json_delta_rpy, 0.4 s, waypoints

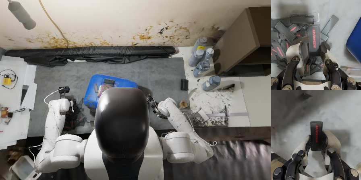R 285 -215 56, 18 21 -96, 74 -68 0, 20. L 335 405 99, 32 3 -95, 10 -99 0, 21. Camera 11 -43 1351, 31 -2 -95, -3 -100 1

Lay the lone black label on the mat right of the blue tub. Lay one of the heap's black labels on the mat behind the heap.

{"right": {"position": {"x": 95.0, "y": -31.6, "z": 1.1}, "rotation": {"roll": 0.2, "pitch": -0.2, "yaw": -28.6}, "grip": 0.08}, "left": {"position": {"x": 114.6, "y": -22.2, "z": -28.0}, "rotation": {"roll": 0.2, "pitch": 1.0, "yaw": -1.1}, "grip": 0.08}}
